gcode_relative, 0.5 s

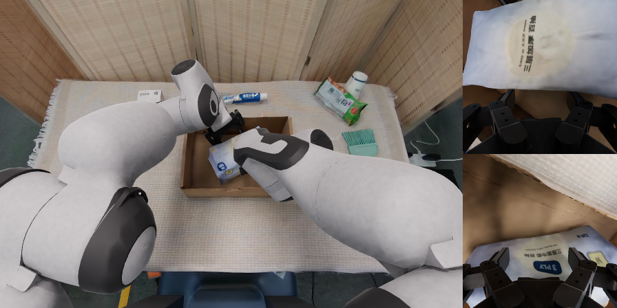R 497 -104 75, 18 37 -91, -41 87 28, 76. L 606 -31 73, -14 -37 -92, -51 82 -25, 68. Camera 203 -33 852, 40 0 -92, 1 -100 0

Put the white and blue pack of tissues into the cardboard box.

T1 G91 G1 X-14.2 Y-7.6 Z90.9 A-0.2 B-0.1 C0.1 S84.6
T2 G91 G1 X15.0 Y7.7 Z90.1 A-0.2 B0.0 C-0.2 S84.8
